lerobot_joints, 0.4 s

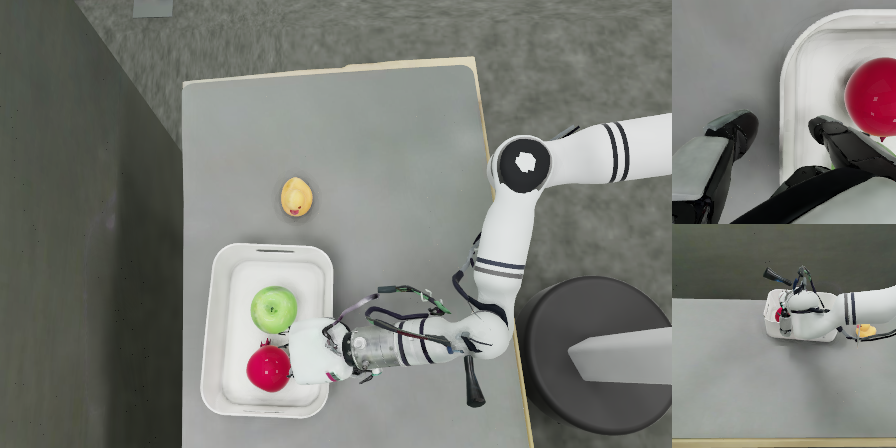R joints -102 71 -11 72 15 -67 90, 507 202 73, -1 0 -100, 99 -14 -1, 43, tips 23 36 157, 20 103 165, 3 66 88, -17 69 81, -37 69 77. Camera 495 216 961, -2 -27 -96, -100 9 0
{"j1.pos": -101.6, "j2.pos": 70.6, "j3.pos": -10.8, "j4.pos": 71.7, "j5.pos": 15.2, "j6.pos": -67.3, "j7.pos": 89.6, "grip.pos": 45, "thumb_x.pos": 22.7, "thumb_y.pos": 36.4, "thumb_z.pos": 156.8, "index_x.pos": 20.1, "index_y.pos": 103.0, "index_z.pos": 164.6, "middle_x.pos": 2.8, "middle_y.pos": 66.1, "middle_z.pos": 87.8, "ring_x.pos": -16.6, "ring_y.pos": 68.7, "ring_z.pos": 81.5, "little_x.pos": -36.5, "little_y.pos": 69.3, "little_z.pos": 76.8}

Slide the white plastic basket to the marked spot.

{"j1.pos": -101.7, "j2.pos": 70.6, "j3.pos": -10.8, "j4.pos": 71.7, "j5.pos": 15.2, "j6.pos": -67.3, "j7.pos": 89.6, "grip.pos": 0, "thumb_x.pos": 18.7, "thumb_y.pos": 56.7, "thumb_z.pos": 152.8, "index_x.pos": 17.1, "index_y.pos": 82.9, "index_z.pos": 159.0, "middle_x.pos": 2.8, "middle_y.pos": 66.1, "middle_z.pos": 87.8, "ring_x.pos": -16.6, "ring_y.pos": 68.7, "ring_z.pos": 81.5, "little_x.pos": -36.5, "little_y.pos": 69.3, "little_z.pos": 76.8}
